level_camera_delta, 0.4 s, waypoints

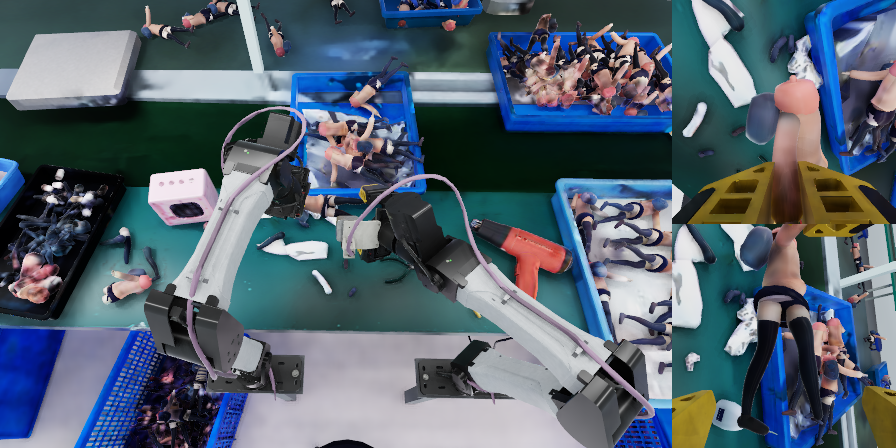R 52 668 373, -50 54 68, 5 -76 65, 87. L -81 667 408, 16 94 30, 25 -34 91, 12. Camera 890, 0 88 47, 100 1 0

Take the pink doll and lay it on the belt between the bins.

R472528533510507502499 L500500499499500500488
